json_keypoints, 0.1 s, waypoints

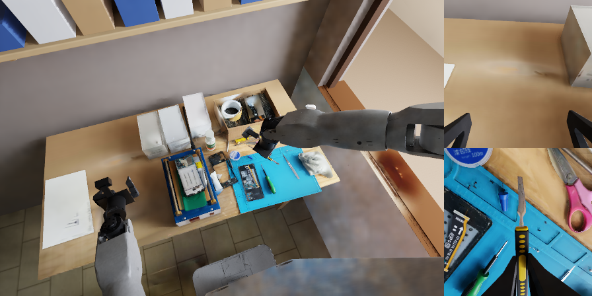R 507 -248 72, 2 1 -100, 57 -82 0, 11. L 549 338 121, 89 6 -44, 7 -100 0, 89. Base. Head -18 62. Camera 178 37 915, 43 -14 -89, -32 -95 -1
{"right": {"points": [504.5, -248.9, 192.4, 497.9, -235.3, 72.4, 515.4, -260.5, 72.5]}, "left": {"points": [441.1, 330.6, 174.1, 552.3, 283.3, 121.1, 544.8, 392.3, 120.8]}, "base": [0.0, 0.0, 0.000], "head": [-0.317, 1.086]}

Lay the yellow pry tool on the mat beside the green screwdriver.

{"right": {"points": [470.8, -257.3, 192.5, 467.0, -245.7, 72.4, 476.6, -268.7, 72.5]}, "left": {"points": [440.8, 330.2, 173.8, 552.2, 283.2, 121.2, 544.7, 392.2, 121.3]}, "base": [-0.2, -0.3, 0.001], "head": [-0.317, 1.090]}
